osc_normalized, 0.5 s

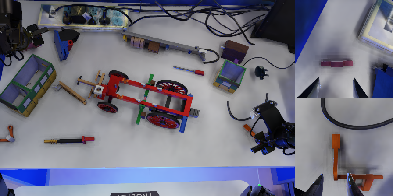R 196 -385 47, 24 11 -96, 41 -91 0, 33. L 509 324 71, 49 12 -86, 38 -92 9, 46. Camera -4 10 856, 38 -7 -92, -4 -100 6

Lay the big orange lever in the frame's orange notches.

[0.020, 0.011, -0.074, 0.000, 0.000, 0.000, 0.22, 0.000, 0.000, 0.000, 0.000, 0.000, 0.000, -0.05]
